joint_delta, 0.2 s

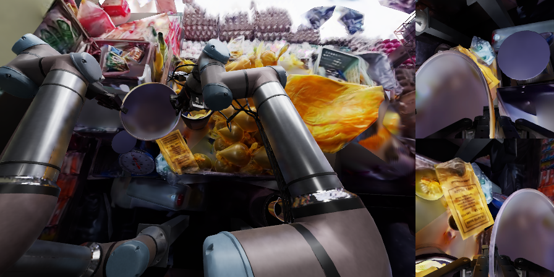R joints 100 -70 81 -98 -57 -1, 554 134 262, -14 53 -84, -14 82 55, 8. L joints 101 -71 77 -81 -115 24, 551 377 270, -13 -47 -87, 13 87 -48, 8. Camera 212 -31 817, 37 5 -93, 5 -100 -4

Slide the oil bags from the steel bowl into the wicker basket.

R513500500508506510492 L511502496521505511492
